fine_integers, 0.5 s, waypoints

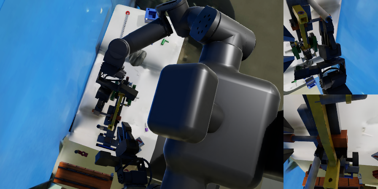R 350 23 54, 14 75 -65, -2 65 76, 27. L 213 66 159, 46 -73 -50, -33 -66 67, 27. Camera 124 99 1150, 6 -18 -98, -95 -32 0
35026,2343,5429,557,27303,12511,2750,21257,6589,15911,21789,-1345,7392,2693

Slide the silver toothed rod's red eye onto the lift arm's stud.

35178,-480,7321,634,27303,12473,2824,21275,6642,15933,21791,-1338,7396,2862
